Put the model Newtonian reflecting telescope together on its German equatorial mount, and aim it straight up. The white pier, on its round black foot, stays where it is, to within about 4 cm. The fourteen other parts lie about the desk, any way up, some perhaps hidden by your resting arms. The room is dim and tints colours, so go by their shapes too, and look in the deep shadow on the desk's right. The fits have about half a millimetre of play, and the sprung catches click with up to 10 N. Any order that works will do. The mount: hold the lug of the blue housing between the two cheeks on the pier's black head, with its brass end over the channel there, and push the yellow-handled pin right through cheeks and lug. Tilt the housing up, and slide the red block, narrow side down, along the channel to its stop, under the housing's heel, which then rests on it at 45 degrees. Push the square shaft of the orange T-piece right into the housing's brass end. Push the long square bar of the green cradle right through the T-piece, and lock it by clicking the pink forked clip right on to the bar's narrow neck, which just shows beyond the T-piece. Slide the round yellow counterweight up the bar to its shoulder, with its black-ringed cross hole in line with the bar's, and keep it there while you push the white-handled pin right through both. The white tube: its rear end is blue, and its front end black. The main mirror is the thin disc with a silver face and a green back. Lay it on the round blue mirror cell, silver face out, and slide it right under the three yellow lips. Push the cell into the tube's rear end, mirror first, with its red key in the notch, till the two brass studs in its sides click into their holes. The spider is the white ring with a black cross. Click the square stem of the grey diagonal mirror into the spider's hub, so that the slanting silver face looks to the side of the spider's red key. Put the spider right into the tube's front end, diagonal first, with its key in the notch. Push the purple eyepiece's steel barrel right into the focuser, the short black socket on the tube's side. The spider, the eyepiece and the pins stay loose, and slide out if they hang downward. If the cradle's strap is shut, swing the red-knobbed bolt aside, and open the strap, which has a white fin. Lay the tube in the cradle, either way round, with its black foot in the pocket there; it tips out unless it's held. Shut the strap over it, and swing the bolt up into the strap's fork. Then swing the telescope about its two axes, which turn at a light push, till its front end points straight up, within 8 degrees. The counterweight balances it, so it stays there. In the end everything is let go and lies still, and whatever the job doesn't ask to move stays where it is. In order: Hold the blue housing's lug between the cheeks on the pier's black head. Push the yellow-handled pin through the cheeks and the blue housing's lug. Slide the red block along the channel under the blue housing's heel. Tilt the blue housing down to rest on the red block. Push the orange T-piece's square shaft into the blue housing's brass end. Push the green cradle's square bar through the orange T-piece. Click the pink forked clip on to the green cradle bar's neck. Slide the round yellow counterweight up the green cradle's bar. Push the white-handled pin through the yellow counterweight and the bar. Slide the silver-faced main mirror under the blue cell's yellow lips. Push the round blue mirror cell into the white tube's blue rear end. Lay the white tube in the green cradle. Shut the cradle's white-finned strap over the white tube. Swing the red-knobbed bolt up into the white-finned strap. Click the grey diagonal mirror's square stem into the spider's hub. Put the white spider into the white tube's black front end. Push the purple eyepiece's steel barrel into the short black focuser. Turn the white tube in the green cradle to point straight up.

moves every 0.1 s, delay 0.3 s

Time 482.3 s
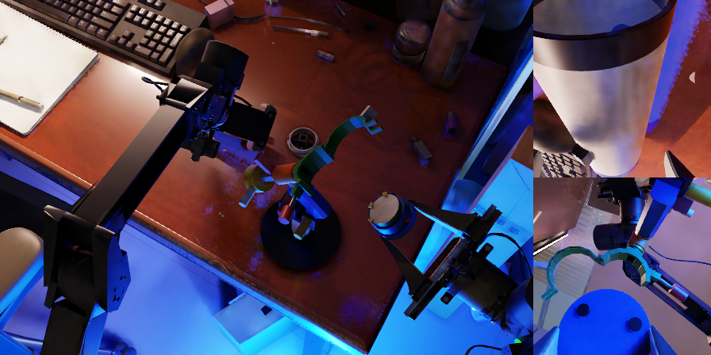C562 R538668322427498569436538433056 L474705391494584555463549421075

L497498501
L496499501
L497499501
L497498501
L497498501
L497498501
L497498501
L496498502
L497498501
L498498501
L498498501
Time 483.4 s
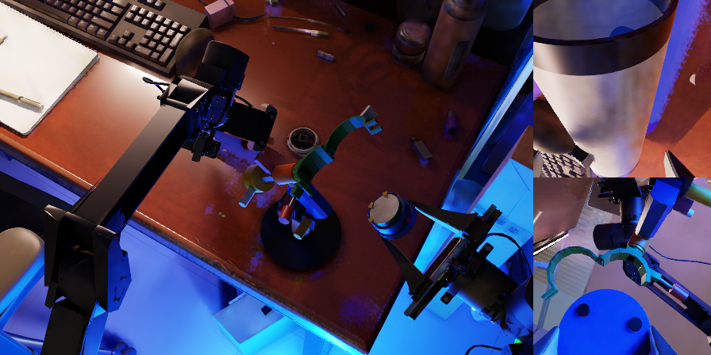C562 R538668322427498569436538433056 L474705391493583555464549421075

L498498501
L505501500
L512504499
L517508498501499500500
L518509497
L514507499
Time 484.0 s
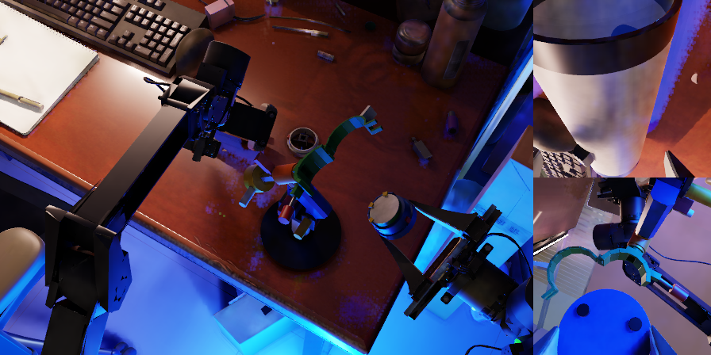C562 R538668322427498569436538433056 L476705391493583555464550421075

L511505499
L506503500
L504502500
L504502500
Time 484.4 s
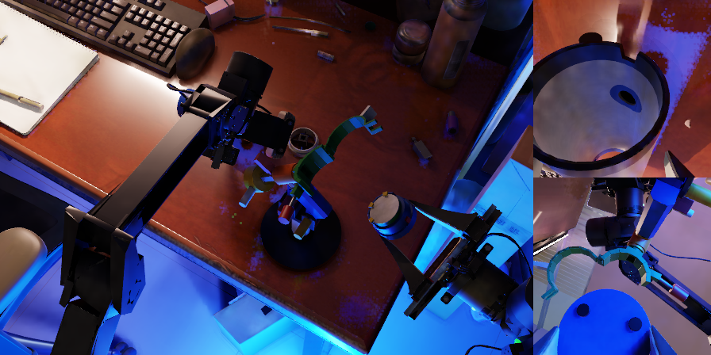C562 R538668322427498569436538433056 L482708389494583555464550421075

L504503500
L505503499
L504502499
L502501500
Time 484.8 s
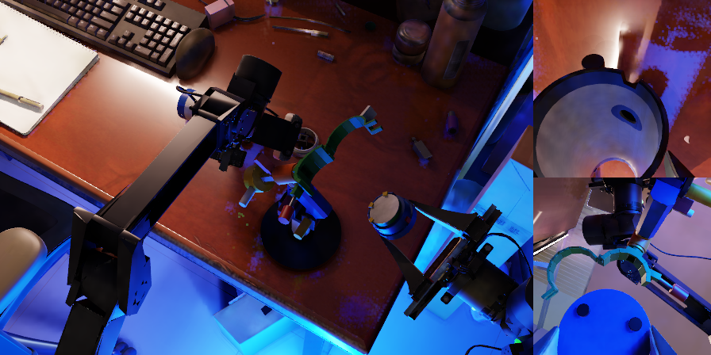C562 R538668322427498569436538433056 L485709389494583556464550421075

L501501500
L501502500
L500502499
hold
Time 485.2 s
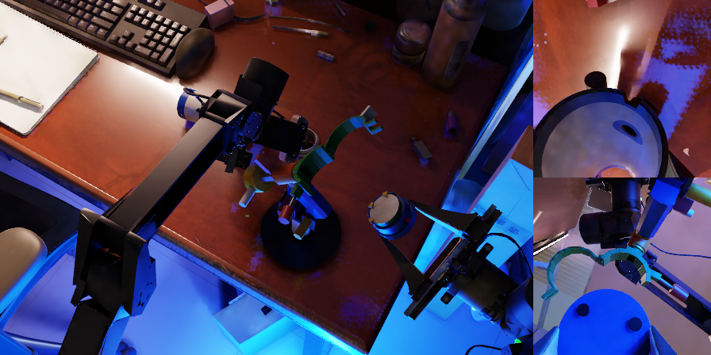C562 R538668322427498569436538433056 L487710389494583556464551421075

L497500500
L497500500
L497500500
L497500500
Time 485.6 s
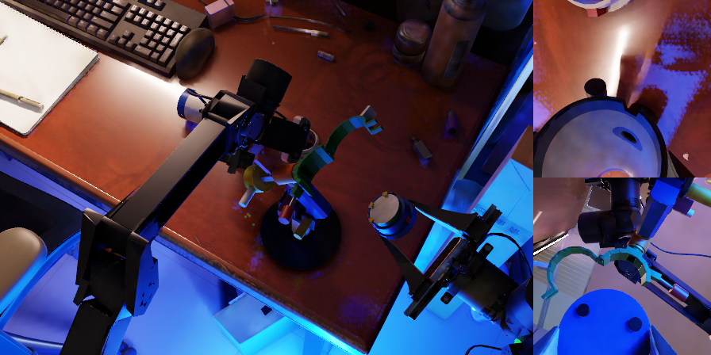C562 R538668322427498569436538433056 L487710389494583556464550421075

L497500500
L498500500
L498500500
L497500500
L497501500
L497501500
L497501500
L496501500500499501460
L495502500500499501460
L497501500501500500460
L498500500500500500460
L499500500500500500460
L499500500500500500460
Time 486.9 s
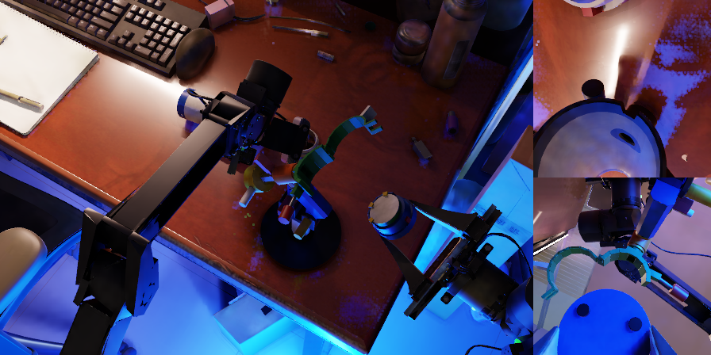C562 R538668322427498569436538433056 L487711389493583556464550421056

L497495501
L494490501500500501490
L489476501500500499490
L485463501500499497490
L488453498500498489490
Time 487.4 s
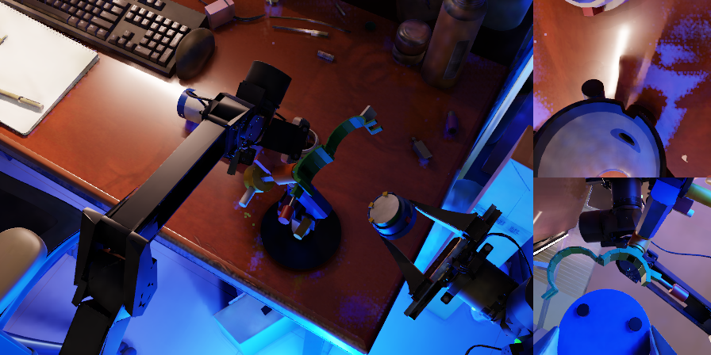C562 R538668322427498569436538433056 L487711388494583556465550421056

L494449494500497483490
L501452491498497479490
L503455490497497479490
L504457488497497479490
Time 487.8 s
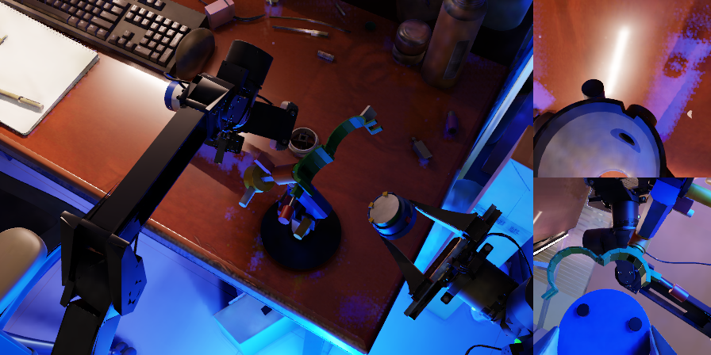C562 R538668322427498569436538433056 L482698388502584554472552419056

L503457488498497479490
L506457488499497478490
L508457488499497478490
L511459487499498478490
